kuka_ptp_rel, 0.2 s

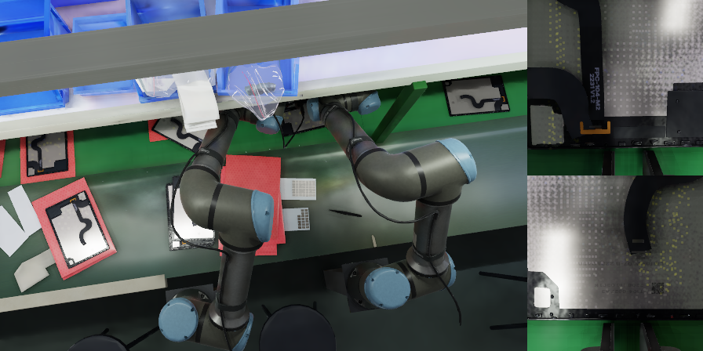R joints -81 -128 -90 -54 88 -87, 678 -334 3, -2 -1 -100, 99 11 -2, 21. L joints -110 -137 -73 -61 91 64, 652 -76 4, -3 0 -100, -99 -10 3, 23. Camera 114 41 1422, 22 -3 -97, -14 -99 0

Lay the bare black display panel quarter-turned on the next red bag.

R: PTP_REL {A1 -0.04, A2 -0.16, A3 0.02, A4 0.15, A5 0.00, A6 -0.03}
R: GRIP(21.6)
L: PTP_REL {A1 -0.01, A2 -0.25, A3 0.05, A4 0.14, A5 0.00, A6 -0.01}
L: GRIP(23.3)
